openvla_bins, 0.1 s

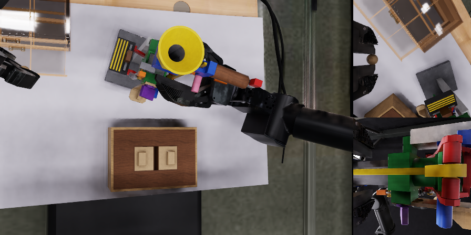R -25 -106 616, -81 -28 -52, -28 96 -9, 56. L -287 -88 606, 8 3 100, 79 61 -8, 19. Camera 876, 30 -4 -95

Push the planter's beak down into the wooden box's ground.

128 128 128 128 128 128 174 128 128 128 128 128 128 40
